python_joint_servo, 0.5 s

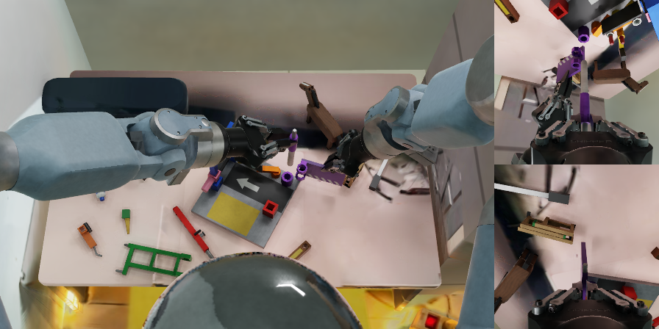R joints 47 68 -143 82 -81 -11 22, 518 -207 88, 18 38 -91, -91 42 0, 7. L joints -37 -69 103 -87 88 6 -8, 527 -132 207, 26 -78 -58, 95 32 0, 15. Camera 5 8 1215, 43 -5 -90, -11 -99 0
right.servo_j([0.824, 1.195, -2.495, 1.428, -1.412, -0.188, 0.384])
right.gripper.move(0.007)
left.servo_j([-0.639, -1.210, 1.793, -1.512, 1.536, 0.106, -0.134])
left.gripper.move(0.015)

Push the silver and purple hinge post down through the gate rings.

right.servo_j([0.812, 1.215, -2.476, 1.421, -1.398, -0.172, 0.374])
right.gripper.move(0.000)
left.servo_j([-0.641, -1.208, 1.793, -1.517, 1.535, 0.106, -0.134])
left.gripper.move(0.000)
